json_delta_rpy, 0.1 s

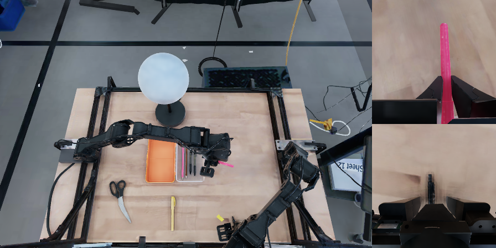R -299 -202 13, 4 -3 -100, 18 -98 3, 46. L -40 -124 90, -13 -47 -87, -96 28 0, 9. Camera -296 2 1033, 41 1 -91, 1 -100 -1

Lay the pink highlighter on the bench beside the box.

{"right": {"grip": 0.57}, "left": {"position": {"x": 17.9, "y": -15.2, "z": -11.5}, "rotation": {"roll": -2.5, "pitch": 0.3, "yaw": 4.8}, "grip": 0.00}}
